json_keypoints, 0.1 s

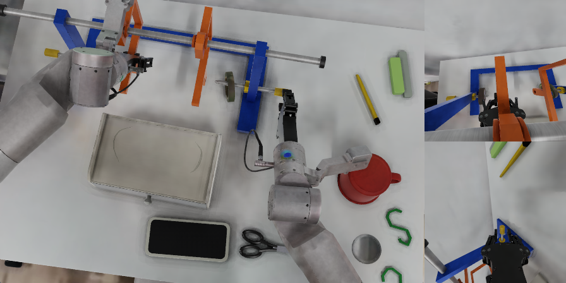R 497 -84 74, 87 7 -49, -50 3 -87, 30. L 537 228 109, 52 -3 -86, -5 -100 0, 14. Camera 129 14 1100, 25 3 -97, 13 -99 0
{"right": {"points": [392.9, -92.2, 132.9, 509.3, -84.8, 95.3, 484.7, -83.4, 52.2]}, "left": {"points": [475.2, 230.9, 212.0, 536.2, 210.8, 109.3, 537.9, 244.8, 109.3]}}

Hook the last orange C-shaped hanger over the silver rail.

{"right": {"points": [398.0, -93.4, 129.0, 514.4, -85.9, 91.3, 489.7, -84.6, 48.2]}, "left": {"points": [475.1, 230.9, 211.3, 535.1, 204.4, 108.2, 537.4, 251.0, 108.1]}}
